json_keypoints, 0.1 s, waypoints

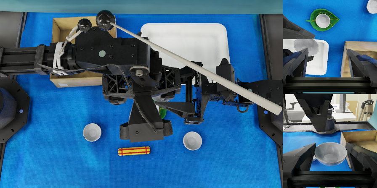R 13 -42 208, 4 100 -1, 100 -4 -2, 53. L -7 4 250, 0 -2 -100, -10 99 -2, 69. Camera -167 5 798, 28 0 -96, 2 -100 0
{"right": {"points": [8.4, -161.5, 209.2, -23.4, -40.1, 208.2, 49.6, -43.0, 207.0]}, "left": {"points": [-6.9, 6.2, 370.2, -11.2, 48.3, 249.3, -2.2, -40.6, 251.1]}}

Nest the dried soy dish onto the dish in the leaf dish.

{"right": {"points": [0.0, -136.7, 213.1, -13.3, -16.4, 212.9, 18.7, -17.1, 212.4]}, "left": {"points": [-0.7, -0.5, 358.2, -2.8, 45.0, 238.3, 1.5, -45.1, 238.0]}}
